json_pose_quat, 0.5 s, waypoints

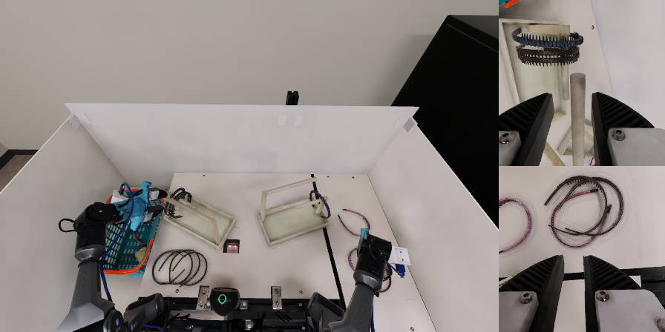R 145 -447 169, 15 -37 -92, -98 9 -20, 19. L 314 281 257, 63 -30 -71, 64 -31 70, 37. Camera -61 -38 923, 64 0 -77, 1 -100 1
{"right": {"position": [0.145, -0.447, 0.169], "rotation": [0.068, 0.648, -0.734, 0.193], "gripper": 0.019}, "left": {"position": [0.314, 0.281, 0.257], "rotation": [0.320, 0.784, 0.493, 0.201], "gripper": 0.037}}

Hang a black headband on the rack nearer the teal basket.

{"right": {"position": [0.145, -0.447, 0.170], "gripper": 0.018}, "left": {"position": [0.332, 0.275, 0.241], "rotation": [0.320, 0.784, 0.491, 0.202]}}
